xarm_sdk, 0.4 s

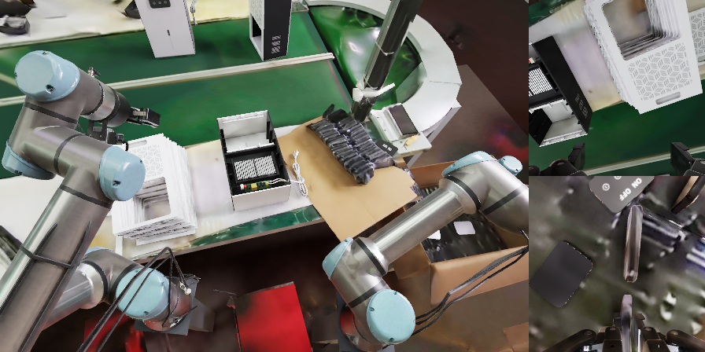R 564 -857 -219, 0 0 -100, 71 70 0, 16. L 376 360 412, 47 -1 -89, 2 100 0, 88. Camera -91 6 1000, 50 3 -87, 9 -100 1
right.set_servo_cartesian([564.4, -857.2, -218.7, -180.0, -0.3, 134.6])
right.set_gripper_position(153)
left.set_servo_cartesian([376.3, 359.8, 412.3, -179.9, 27.7, 179.0])
left.set_gripper_position(850)

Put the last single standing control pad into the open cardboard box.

right.set_servo_cartesian([564.5, -857.6, -219.0, -179.9, -0.3, 134.7])
right.set_gripper_position(542)
